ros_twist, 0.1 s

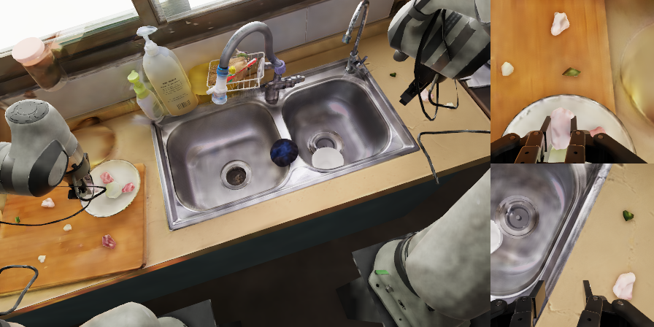R 414 -519 82, 16 4 -99, 43 -90 3, 47. L 458 431 73, 5 27 -96, 98 -20 -1, 24. Camera -4 -2 807, 46 -2 -89, -28 -95 -12

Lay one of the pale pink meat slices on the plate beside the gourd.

right_twist: {linear: {x: 0.055, y: -0.252, z: -0.068}, angular: {x: 0.12, y: -0.02, z: -0.62}}
right_gripper: {position: 0.046}
left_twist: {linear: {x: 0.000, y: 0.000, z: 0.000}, angular: {x: 0.00, y: 0.00, z: 0.00}}
left_gripper: {position: 0.000}
